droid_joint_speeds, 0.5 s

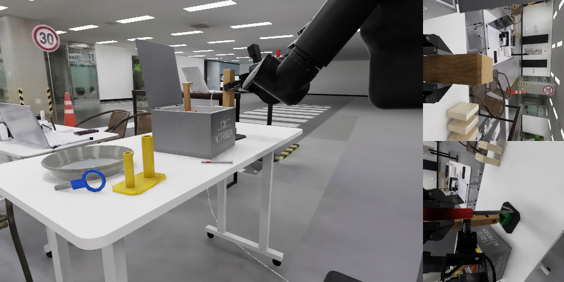R joints -52 -97 41 -137 75 -40 8, 403 -245 320, 62 45 -64, -58 82 1, 18. L joints -41 6 -62 -94 49 22 67, 550 -96 219, 96 -6 -27, -6 -100 0, 36. Camera -48 826 240, 59 -78 -23, -80 -60 0

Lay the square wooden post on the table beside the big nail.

[0.00, 0.00, 0.00, 0.00, 0.00, 0.00, 0.00, 0.96, -0.55, 0.39, 0.12, -0.65, 0.70, 1.08, -0.08, 0.79]
